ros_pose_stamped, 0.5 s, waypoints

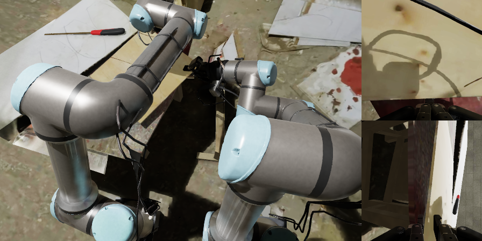R 561 86 494, 26 84 -49, 15 46 87, 19. L 703 180 471, 0 0 -100, 60 80 0, 0. Camera 74 -3 1333, 32 10 -94, 12 -99 -7
right_pose: {position: {x: 0.5608, y: 0.0862, z: 0.4943}, orientation: {x: 0.129, y: 0.852, z: 0.502, w: 0.074}}
right_gripper: {position: 0.0188}
left_pose: {position: {x: 0.7031, y: 0.1795, z: 0.4706}, orientation: {x: -0.316, y: -0.949, z: 0.000, w: 0.001}}
left_gripper: {position: 0.0000}

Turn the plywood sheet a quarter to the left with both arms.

right_pose: {position: {x: 0.5737, y: 0.0766, z: 0.5008}, orientation: {x: 0.073, y: 0.861, z: 0.502, w: 0.041}}
right_gripper: {position: 0.0002}
left_pose: {position: {x: 0.6835, y: 0.2038, z: 0.4701}, orientation: {x: -0.191, y: -0.982, z: 0.001, w: 0.002}}
